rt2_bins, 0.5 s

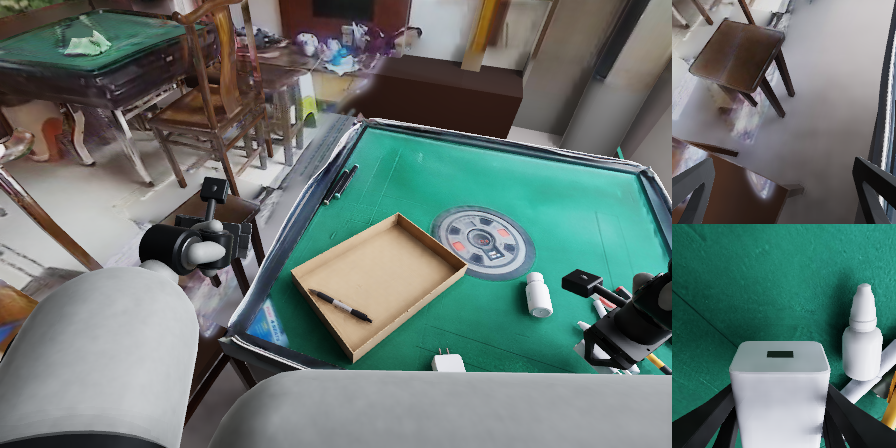R 303 -377 52, 1 -1 -100, 48 -87 1, 47. L 519 311 104, 74 14 -66, 1 -98 -20, 89. Base. Camera 59 57 605, 70 2 -72, 2 -100 -1

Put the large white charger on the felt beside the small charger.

0 130 126 146 127 126 128 247 128 128 128 128 128 128 2 128 128 128
